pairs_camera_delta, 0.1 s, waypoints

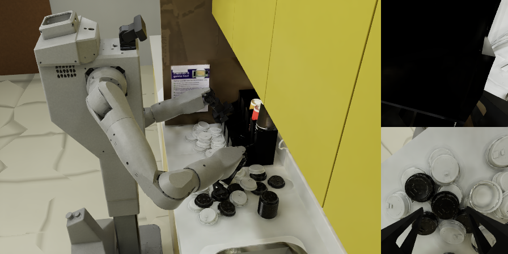R 132 266 1789, -32 69 65, 44 -50 74, 89. L 218 -46 2269, 56 60 57, -81 54 24, 80. Camera 1305, 0 -83 -56

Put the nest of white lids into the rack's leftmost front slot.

R: position x=-1 y=+0 z=+0 rotation rx=+0.1 ry=+0.2 rz=-0.2 grip=+1 | L: position x=+0 y=+0 z=+0 rotation rx=+0.1 ry=-0.1 rz=+0.3 grip=+10
